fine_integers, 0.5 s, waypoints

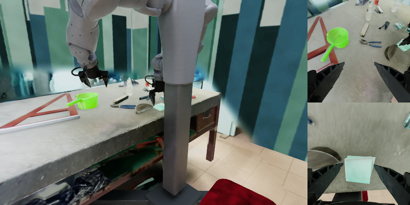R 184 -63 30, 0 0 -100, -15 -99 0, 82. L 289 294 178, 40 -40 -82, -71 -71 0, 81. Camera -546 720 384, 67 -67 -31, -71 -71 0
18437,-6346,2994,-31310,2435,-9,8154,28916,29389,17758,25859,-10761,8054,8108

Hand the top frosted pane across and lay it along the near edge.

18685,-6263,2943,-31329,2338,-55,5782,28964,29418,17776,25831,-10757,8057,8242
